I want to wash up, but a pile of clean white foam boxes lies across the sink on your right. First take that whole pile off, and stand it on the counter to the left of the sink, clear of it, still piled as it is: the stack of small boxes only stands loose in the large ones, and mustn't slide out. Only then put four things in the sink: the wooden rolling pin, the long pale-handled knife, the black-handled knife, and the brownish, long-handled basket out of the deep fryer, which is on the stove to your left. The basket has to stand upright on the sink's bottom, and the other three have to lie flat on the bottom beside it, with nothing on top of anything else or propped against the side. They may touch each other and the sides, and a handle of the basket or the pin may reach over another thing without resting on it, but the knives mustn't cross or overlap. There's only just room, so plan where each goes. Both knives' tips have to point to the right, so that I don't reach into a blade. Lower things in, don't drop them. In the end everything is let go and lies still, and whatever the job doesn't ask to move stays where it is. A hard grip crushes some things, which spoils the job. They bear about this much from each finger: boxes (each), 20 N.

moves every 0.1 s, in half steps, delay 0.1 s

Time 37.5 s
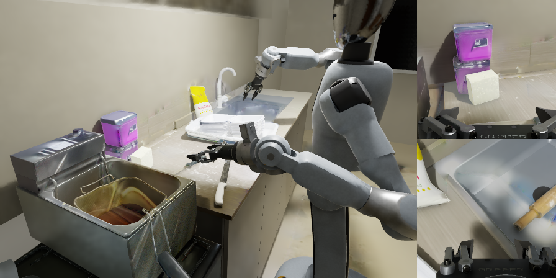C522 R557598646471586542589508544056e668541628 L488597467425527561564504577101e623607385

R468476440503472500500e490476499
R471480442503474500500e490474499
R474484445503476500500
R470486438503472500500
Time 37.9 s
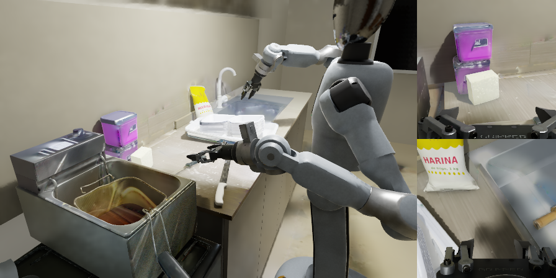C522 R551595634464586537580507560055e666537628 L488597467425527561564504577101e623607385

R473488444501474501500
R473488444501474501500
R470488438503472500500e483474498
R473488446503476500500e483472498
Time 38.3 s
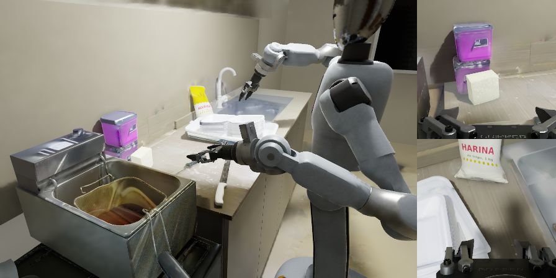C522 R547594624459586531569507572055e664536628 L488597467425527561564504577101e623607385

R476494449503476500500
R471498439501472501500
R476498449501476501500
R476500449503476500500
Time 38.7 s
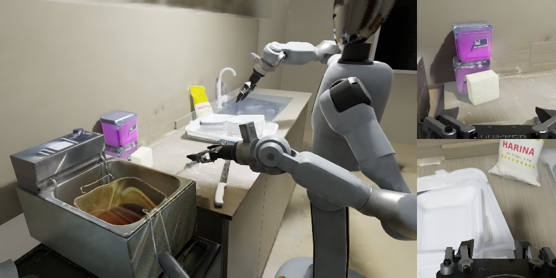C522 R540592611452585523552506585055e660531628 L488597467425527561564504577101e623607385

R470500441503470500500e473474497
R476500446501474499500e477472496
R477498453503478500500
R468496442503472503500
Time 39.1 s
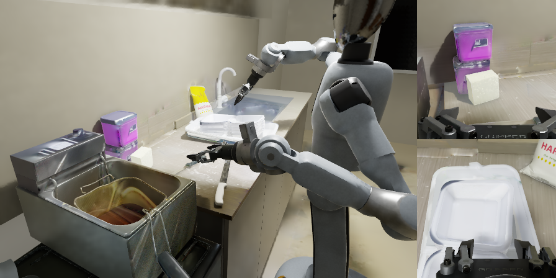C522 R535592600449585515535505594055e655528628 L488597467425527561564504577101e623607385

R476500449501476501500
R476500449501476499500e471470493
R470498441503472500500e464460489
R475498456504478501500
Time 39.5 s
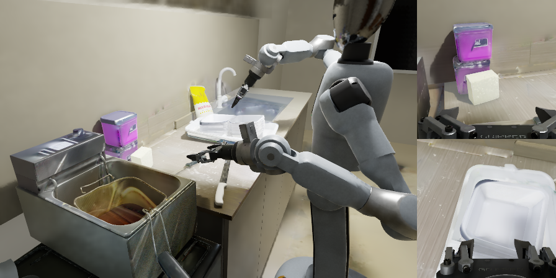C522 R529593588447584505516504599055e649524627 L488597467425527561564504577101e623607385

R476500455503476500500
R470502444503472500500
R475500453503478500500
R476504455503478500500e465450477
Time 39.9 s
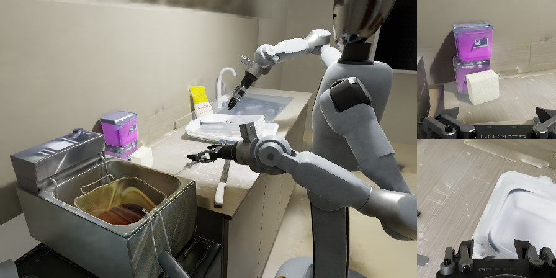C522 R524593577446584496497503600055e642517625 L488597467425527561564504577101e623607385

R470506446503472500500e456452474
R475504456503476500500
R473508458504478501500
R468512445504474501500e449468473
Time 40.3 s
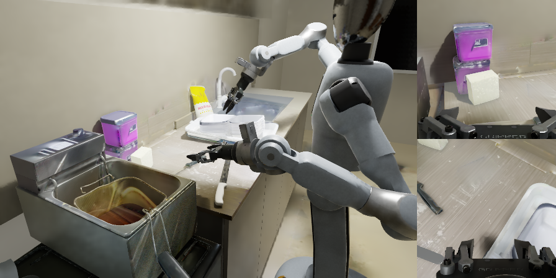C522 R518594567447584488479501598055e634510621 L488597467425527561564504577101e623607385

R474512445503476500500e453458466
R472512456504478501500
R469518451503474503500
R472520451501476501500e450472463
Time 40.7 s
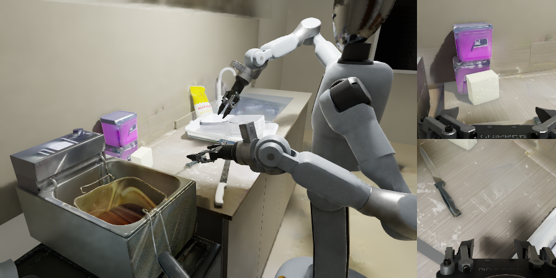C522 R513597555450584480461498592055e624505616 L488597467425527561564504577101e623607385

R470522449501478501500e445462454
R466526454506476502500
R470526455504478501500
R472530453504478501500e443482452
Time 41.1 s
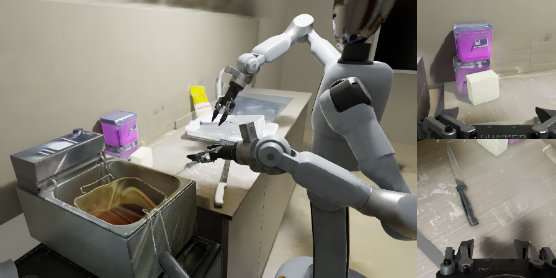C522 R507602545453584473446497584055e613502608 L488597467425527561564504577101e623607385

R469528448503476503500e440478444
R472530462506480502500
R480516480503490503500
R486516480501490501500
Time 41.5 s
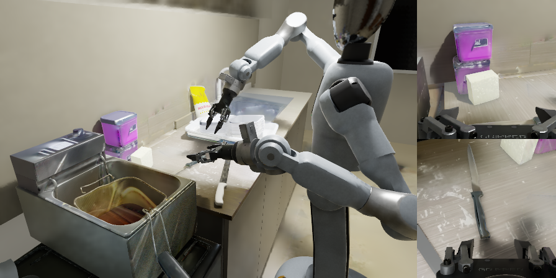C522 R502608535456584468434494575055e602500600 L488597467425527561564504577101e623607385

R484514475501488501500e471496472
R486516477503490500500e471496472
R488512487503492500500
R488508487501494501500
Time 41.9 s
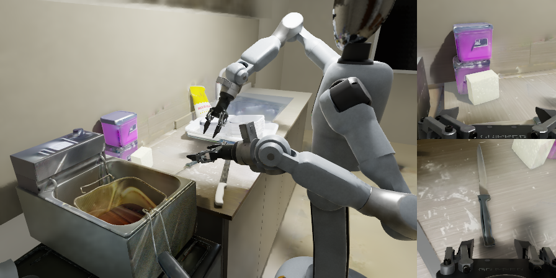C522 R499611531458584466428493569055e597500597 L488597467425527561564504577101e623607385

R491506486501494501500
R494506486500494500500
R491504486499494501500
R491506486
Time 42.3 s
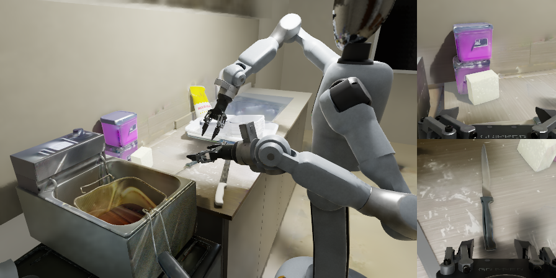C522 R498612529459584465426492566055e595502595 L488597467425527561564504577101e623607385

R494504489501496501500
R497500492
R497498495
R497498497
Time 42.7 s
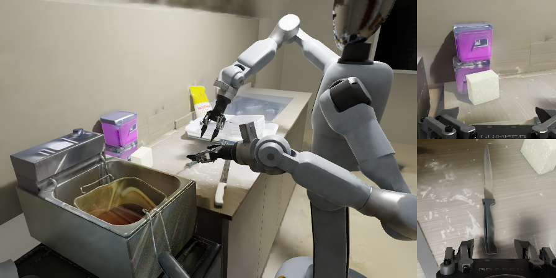C522 R497613527460584464424491565055e593502594 L488597467425527561564504577101e623607385

R497496497
R498498496
R500498497
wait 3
R490518491
R480538480
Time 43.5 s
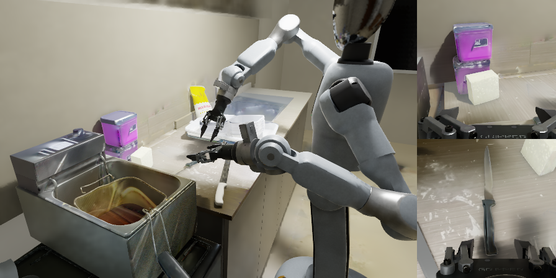C522 R496614527460584464424491565055e592503594 L488597467425527561564504577101e623607385

R479552476499498499500
R477552477e463554499
R476550482e468558503
R477548477500498500500
